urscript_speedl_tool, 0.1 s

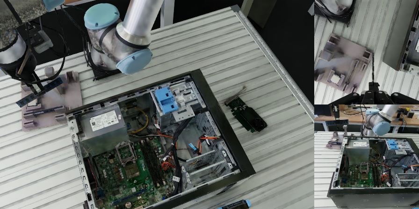R -325 646 376, 0 100 0, 62 0 -79, 2. Camera 887, 0 89 46, 100 0 0

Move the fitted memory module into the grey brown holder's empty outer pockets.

speedl(in_tool([-0.175, -0.068, 0.119, 0.00, 0.01, 0.65]), a=5)
rq_move(255)
